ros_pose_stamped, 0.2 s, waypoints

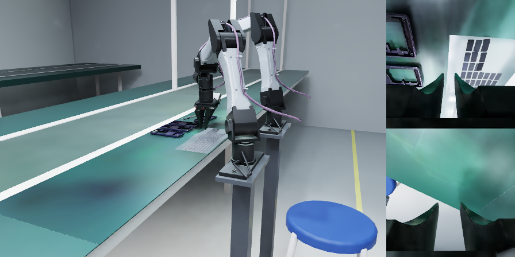R 261 -447 149, 13 10 -99, 58 -82 0, 34. L 246 -77 25, 1 -11 -99, -100 -7 0, 16. Camera -227 1099 348, 39 -88 -26, -91 -40 0
right_pose: {position: {x: 0.2610, y: -0.4469, z: 0.1485}, orientation: {x: -0.950, y: -0.302, z: -0.079, w: 0.027}}
right_gripper: {position: 0.0341}
left_pose: {position: {x: 0.2462, y: -0.0774, z: 0.0253}, orientation: {x: 0.729, y: -0.682, z: 0.041, w: 0.036}}
left_gripper: {position: 0.0165}

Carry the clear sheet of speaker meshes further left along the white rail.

right_pose: {position: {x: 0.2612, y: -0.4466, z: 0.1489}, orientation: {x: -0.949, y: -0.302, z: -0.081, w: 0.027}}
right_gripper: {position: 0.0340}
left_pose: {position: {x: 0.2426, y: -0.0828, z: 0.0288}, orientation: {x: 0.717, y: -0.692, z: 0.052, w: 0.057}}
left_gripper: {position: 0.0159}
